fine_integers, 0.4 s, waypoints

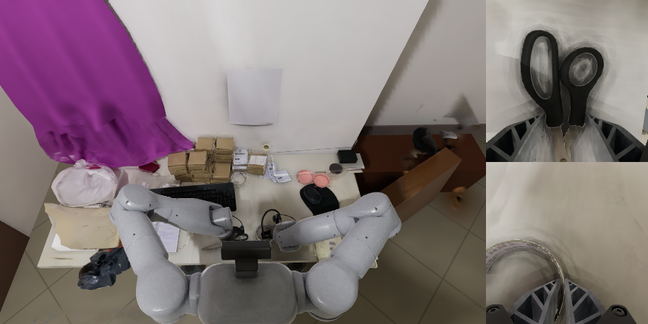R 326 -133 21, 41 7 -91, 18 -98 0, 4. L 279 59 15, 1 -14 -99, -99 -12 1, 35. Camera -134 13 1246, 56 -1 -83, -2 -100 0
32611,-13290,2106,-30208,-2704,-6648,367,27903,5932,1534,22740,-20069,1529,3541

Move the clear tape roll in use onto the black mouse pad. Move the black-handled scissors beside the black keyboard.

34124,-13321,6076,-30109,-2671,-6831,0,29658,5853,5507,22817,-20114,1681,0
